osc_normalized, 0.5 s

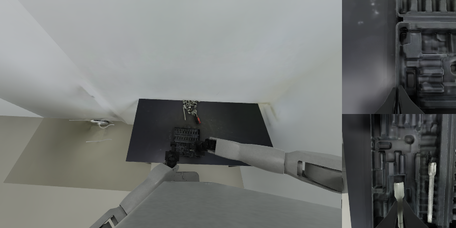R 326 -110 71, 2 34 -94, 100 -7 0, 6. L 321 54 27, 53 -3 -85, -8 -100 -2, 4. Base. Head 0 63. Camera 162 57 976, 46 1 -89, 1 -100 -1

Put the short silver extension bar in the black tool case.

[0.012, -0.024, -0.094, -0.002, 0.003, -0.008, 1.00, 0.000, 0.000, -0.001, 0.000, 0.000, 0.000, 1.00, 0.000, 0.000, 0.000, 0.000, 0.000]
